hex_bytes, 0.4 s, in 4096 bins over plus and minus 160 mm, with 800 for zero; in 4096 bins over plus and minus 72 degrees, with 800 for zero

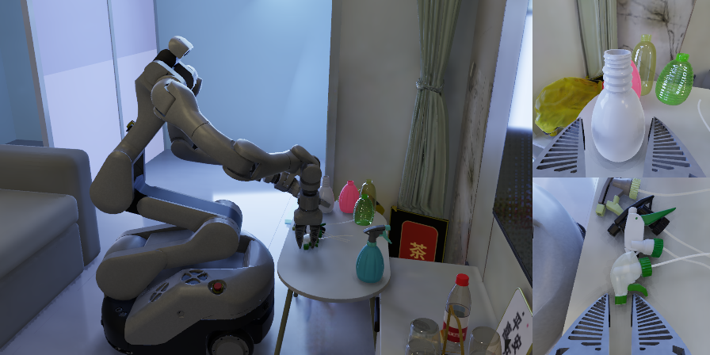R 151 878 1671, 0 98 21, 100 1 -1, 37. L 256 849 2038, 87 47 12, 14 0 -99, 109. Base. Camera 901, 0 34 94, 100 0 0

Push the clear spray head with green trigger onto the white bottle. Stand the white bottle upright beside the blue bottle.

7EF8167F47FB7FF801FFF80D8148208048037F180E800800800
